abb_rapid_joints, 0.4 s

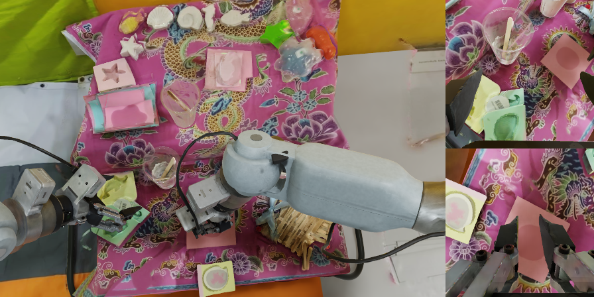R joints -4 55 -55 100 1 -32 -60, 338 19 101, -12 36 -93, 91 42 4, 19. L joints -8 -14 72 -116 -70 19 6, 404 151 182, 37 -57 -74, -76 -64 11, 91. Camera 129 -19 1054, 38 -3 -93, -8 -100 0
T_ROB_R: MoveAbsJ [-3.6,55.2,-54.6,99.8,1.3,-31.8,-59.9], vmax, fine, tool0;
T_ROB_R: g_MoveTo 19.3;
T_ROB_L: MoveAbsJ [-8.3,-14.3,72.3,-115.7,-69.5,19.1,6.1], vmax, fine, tool0;
T_ROB_L: g_MoveTo 90.9;

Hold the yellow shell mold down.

T_ROB_R: MoveAbsJ [-10.8,50.4,-51.0,102.2,3.7,-30.0,-56.3], vmax, fine, tool0;
T_ROB_R: g_MoveTo 20.7;
T_ROB_L: MoveAbsJ [-4.4,-16.9,76.2,-114.1,-59.3,11.1,10.9], vmax, fine, tool0;
T_ROB_L: g_MoveTo 91.1;
